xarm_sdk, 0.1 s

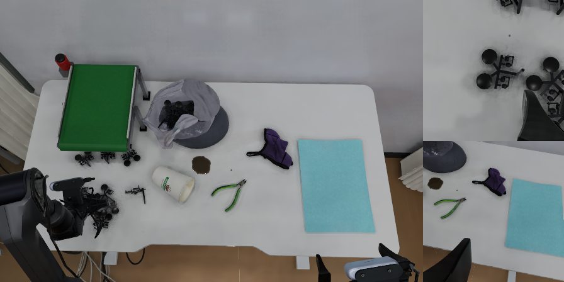R 90 -286 355, 75 9 -66, 16 -99 5, 125. L 270 370 86, 49 12 -86, 21 -98 -2, 27. Camera 43 -4 1116, 37 0 -93, 0 -100 -1
right.set_servo_cartesian([90.4, -285.7, 355.3, 175.6, -48.5, 12.7])
right.set_gripper_position(850)
left.set_servo_cartesian([269.7, 369.9, 85.5, -178.8, -30.1, 11.7])
left.set_gripper_position(186)

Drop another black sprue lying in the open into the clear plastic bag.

left.set_servo_cartesian([273.4, 372.7, 83.6, -178.9, -30.7, 12.0])
left.set_gripper_position(191)
